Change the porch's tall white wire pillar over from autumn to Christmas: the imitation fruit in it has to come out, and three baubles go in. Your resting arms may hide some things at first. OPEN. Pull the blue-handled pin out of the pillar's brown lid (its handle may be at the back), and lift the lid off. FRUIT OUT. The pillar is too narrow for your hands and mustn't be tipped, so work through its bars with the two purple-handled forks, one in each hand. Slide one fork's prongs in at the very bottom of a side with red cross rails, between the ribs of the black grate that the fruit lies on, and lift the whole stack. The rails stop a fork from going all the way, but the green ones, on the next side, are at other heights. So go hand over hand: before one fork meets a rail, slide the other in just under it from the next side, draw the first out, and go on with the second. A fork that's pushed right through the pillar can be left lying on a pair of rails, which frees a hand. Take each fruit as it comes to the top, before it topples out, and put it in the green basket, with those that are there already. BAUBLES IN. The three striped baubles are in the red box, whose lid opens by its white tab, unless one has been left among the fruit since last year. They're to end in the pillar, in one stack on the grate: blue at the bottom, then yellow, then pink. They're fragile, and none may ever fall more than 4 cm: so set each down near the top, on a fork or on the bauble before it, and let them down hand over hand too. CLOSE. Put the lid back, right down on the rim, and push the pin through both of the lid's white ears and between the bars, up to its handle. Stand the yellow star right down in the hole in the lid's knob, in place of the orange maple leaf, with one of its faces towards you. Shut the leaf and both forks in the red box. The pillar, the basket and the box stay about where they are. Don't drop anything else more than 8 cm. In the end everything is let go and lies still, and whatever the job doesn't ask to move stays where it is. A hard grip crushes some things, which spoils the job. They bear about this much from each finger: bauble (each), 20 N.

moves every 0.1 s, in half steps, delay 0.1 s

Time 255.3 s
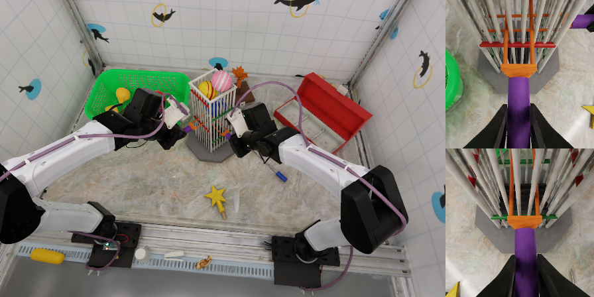C559 R514675360458577549576501564017 L472666363553573544563501423018

R494474509506500506490 L447532446493506507490
R494476509506500506490 L449532445492506505490
R495482508 L448532443492506505490
R497490502 L447534439490508506490
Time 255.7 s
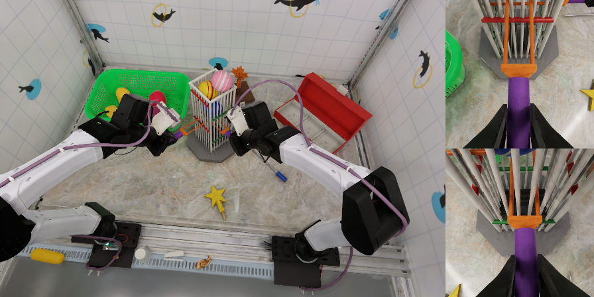C559 R513672361457575551576500564017 L466666357553573544563501422018

R497496502 L440536431490508506490
R497498502 L435538423487510506490
L435536423489510505490
R497496502 L436540424490510504490
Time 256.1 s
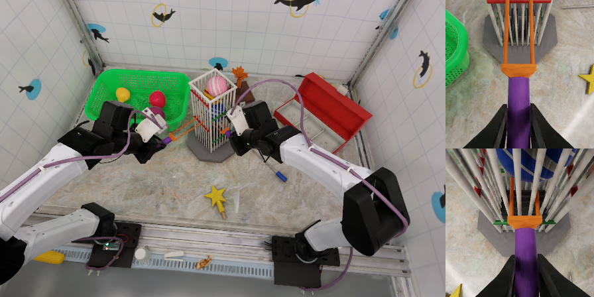C559 R513672361457575550576500565017 L457664351553571545563502422018

R498496504 L435558437500500500490
R498496504 L438574449507492496490
R498496504 L457574461503494498490
R498496504 L484564482505492497490
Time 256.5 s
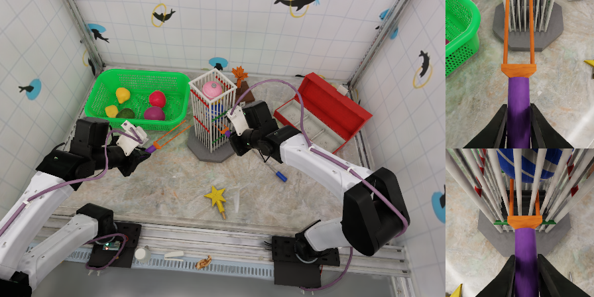C559 R513672361457575550576501565017 L446667344553567553567506426018

R498496504 L504556500506490494490
R497496502 L514560500504492495490
R497496502 L517552504501494497490
R497496502 L514538508
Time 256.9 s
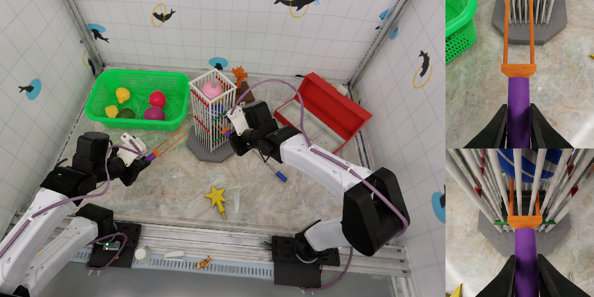C559 R513672361457575550576501565017 L447674342553564555568506427018

R498496504 L508532509502494499490
R498498504 L507532507497496502490
R498496504 L509530506492498505490
R497498502 L511528507488502507490
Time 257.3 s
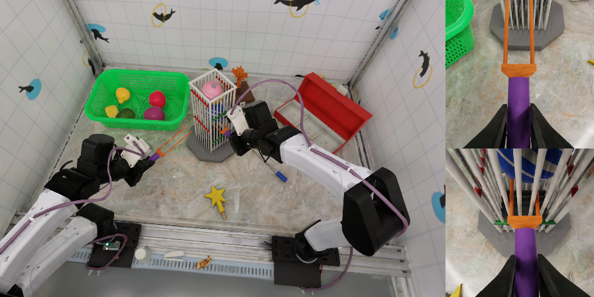C559 R513672361457575550576501565017 L449675343555562556568506427018

R497498502 L511524507486502509490
R499498503 L511508510493502507490
R499498503 L508500509
L501504506
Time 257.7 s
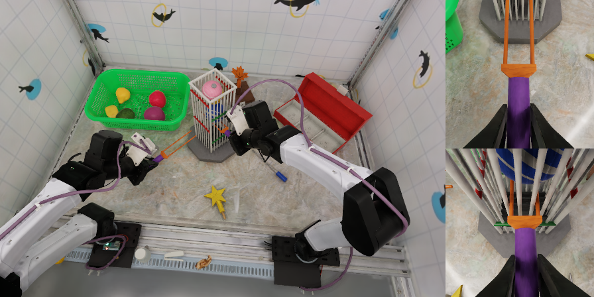C559 R513672361456574551576501565017 L451678343554568550566503425018

L498508504
L498508504
L498508504
L498508504
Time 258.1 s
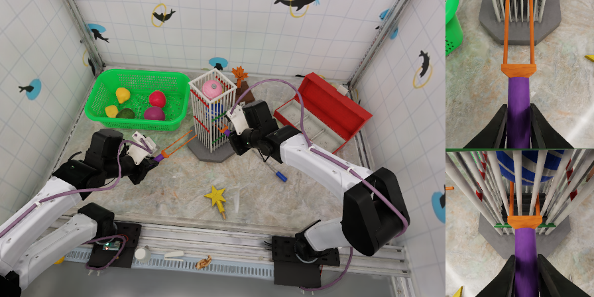C559 R513671361456574551576501565017 L451677344554568550566504425018

L499508503
L498508501
L499508498
L498508497
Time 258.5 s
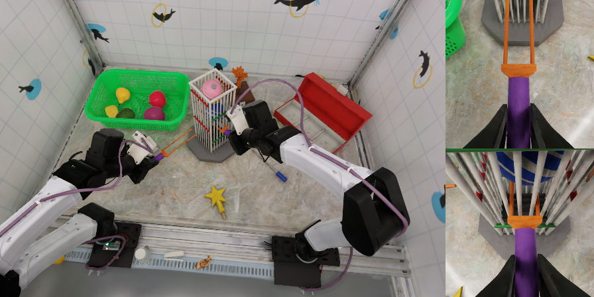C559 R513671361456574551576501565017 L451677344553567551566505425018

L500508496
L500508496
L500508496
L498508497
L498508497
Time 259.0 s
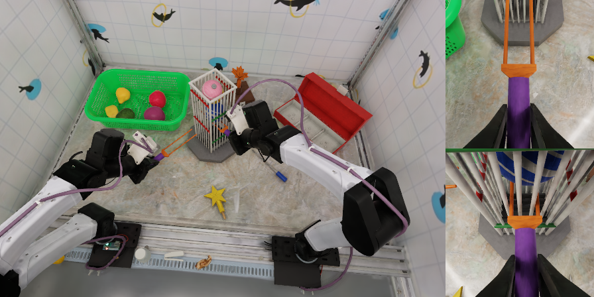C559 R513671361456574551576501565017 L451677344553568551566505425018

L499504498
hold
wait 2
L506494510496500500490
L514490519492502503490
